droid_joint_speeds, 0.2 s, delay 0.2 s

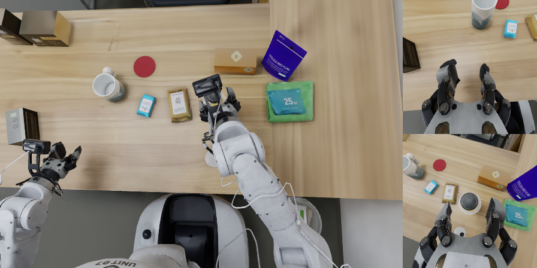R joints -61 -57 65 -114 -57 16 66, 517 -163 228, 73 25 -64, 33 -94 0, 84. L joints 114 -64 -100 -126 61 2 -44, 371 332 141, 76 -7 -64, -9 -100 0, 49. Camera 305 -200 936, 14 10 -98, 1 -99 -10

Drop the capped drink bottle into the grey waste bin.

[0.02, -0.02, -0.01, 0.07, 0.00, -0.02, -0.03, 0.33, 0.00, 0.00, 0.00, 0.00, 0.00, 0.00, 0.00, 0.58]
